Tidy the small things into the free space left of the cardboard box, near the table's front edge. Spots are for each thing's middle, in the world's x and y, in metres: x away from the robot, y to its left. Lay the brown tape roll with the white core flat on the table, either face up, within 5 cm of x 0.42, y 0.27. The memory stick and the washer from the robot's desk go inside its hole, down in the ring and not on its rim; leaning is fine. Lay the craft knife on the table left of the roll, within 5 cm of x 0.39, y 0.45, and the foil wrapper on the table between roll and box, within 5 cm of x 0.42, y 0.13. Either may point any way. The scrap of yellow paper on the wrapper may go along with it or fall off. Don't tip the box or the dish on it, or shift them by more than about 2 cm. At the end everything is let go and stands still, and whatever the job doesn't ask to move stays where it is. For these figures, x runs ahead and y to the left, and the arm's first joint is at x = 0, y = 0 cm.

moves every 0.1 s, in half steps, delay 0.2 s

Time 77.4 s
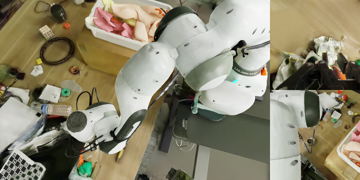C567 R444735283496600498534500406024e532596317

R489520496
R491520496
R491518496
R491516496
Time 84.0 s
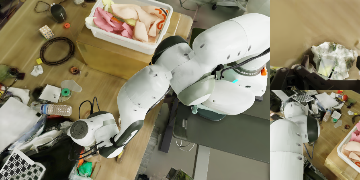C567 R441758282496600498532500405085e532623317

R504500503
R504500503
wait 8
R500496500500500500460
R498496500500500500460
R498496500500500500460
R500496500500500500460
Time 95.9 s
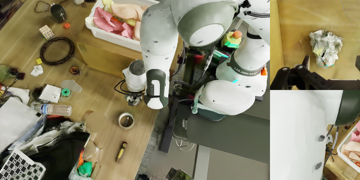C567 R494739341496600502469500405082e534573336

R476374412499502494500
R474392412501504494500
R478416425501506496500
R477432437501506496500
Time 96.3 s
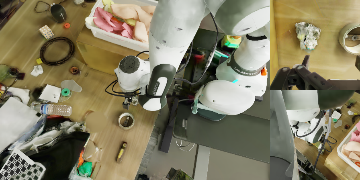C567 R488718326498600500471499404082e545557329

R478450453501506496500
R480462466503506496500
R485476481502506498500
R490484488504504499500
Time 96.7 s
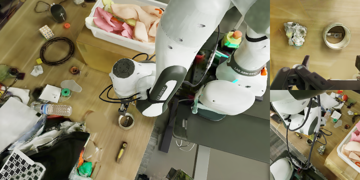C567 R486711319499600499471499404082e550552325

R495492495504504499500
R495492495504504499500
R495494495
R495494495
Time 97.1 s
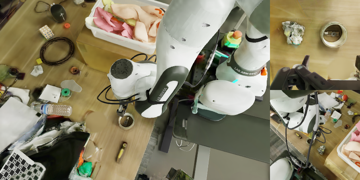C567 R485710318499600499471499404082e551552324

R495494495
R497496495
hold
hold
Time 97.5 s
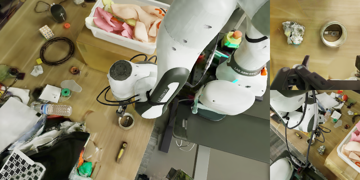C567 R485709318499600501469500405082e551552324

hold
hold
hold
hold
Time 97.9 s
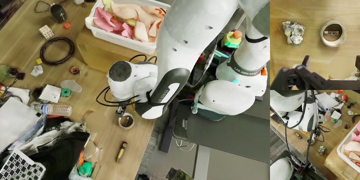C567 R485709318500600501469501405082e552552323

hold
hold
hold
hold
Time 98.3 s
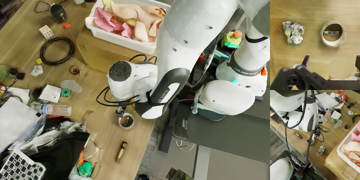C567 R485709318500600501469501405082e552552323

hold
hold
hold
hold
